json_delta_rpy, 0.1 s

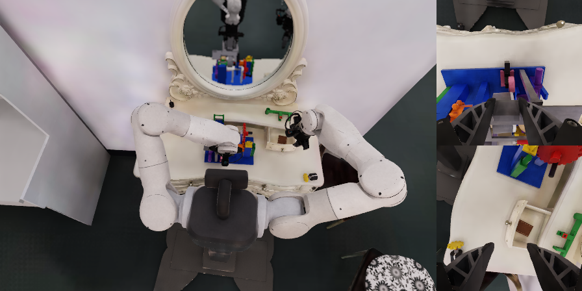R 387 -307 232, 19 10 -98, 94 28 21, 46. L 344 4 144, 25 6 -97, 1 100 6, 30. Camera -199 12 1242, 47 2 -88, 6 -100 1

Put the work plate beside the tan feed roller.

{"right": {"grip": 0.57}, "left": {"position": {"x": 0.0, "y": 0.0, "z": -0.7}, "rotation": {"roll": -0.7, "pitch": 0.0, "yaw": 0.0}, "grip": 0.00}}
